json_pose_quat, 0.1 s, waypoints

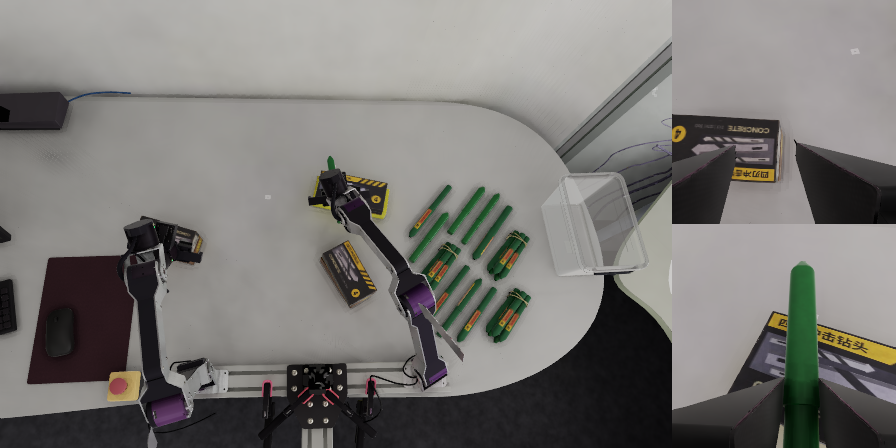R 512 -56 130, 62 7 -78, 13 -99 2, 21. L 334 353 224, 58 2 -81, -17 -97 -15, 37. Camera -7 14 1301, 33 -6 -94, -2 -100 5
{"right": {"position": [0.512, -0.056, 0.130], "rotation": [0.014, -0.942, -0.065, -0.328], "gripper": 0.021}, "left": {"position": [0.334, 0.353, 0.224], "rotation": [0.044, -0.947, 0.106, -0.301], "gripper": 0.037}}

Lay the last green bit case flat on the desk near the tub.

{"right": {"position": [0.526, -0.092, 0.141], "rotation": [0.016, -0.938, -0.053, -0.342], "gripper": 0.000}, "left": {"position": [0.334, 0.353, 0.223], "rotation": [0.044, -0.946, 0.110, -0.301]}}
